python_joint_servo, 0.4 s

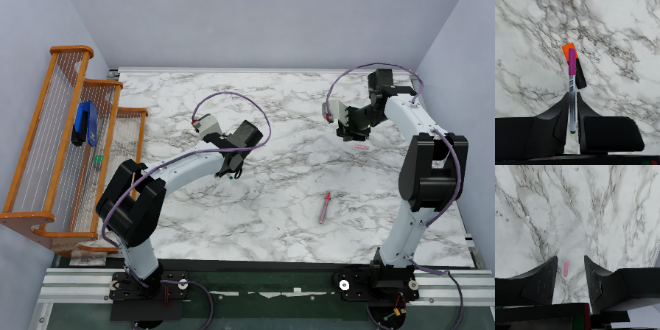R joints 0 111 89 -51 -27 -88, 433 -259 88, 24 46 -86, 97 -3 25, 45. L joints -42 101 70 -43 -40 -72, 333 126 82, 59 34 -73, 58 -81 9, 11. Camera -165 39 951, 49 0 -87, 0 -100 0
right.servo_j([-0.007, 1.930, 1.546, -0.889, -0.470, -1.540])
right.gripper.move(0.045)
left.servo_j([-0.726, 1.756, 1.229, -0.743, -0.693, -1.262])
left.gripper.move(0.011)

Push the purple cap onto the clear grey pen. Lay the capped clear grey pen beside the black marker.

right.servo_j([-0.098, 2.102, 1.730, -1.079, -0.377, -1.519])
right.gripper.move(0.046)
left.servo_j([-0.743, 1.963, 1.338, -1.076, -0.873, -1.742])
left.gripper.move(0.000)
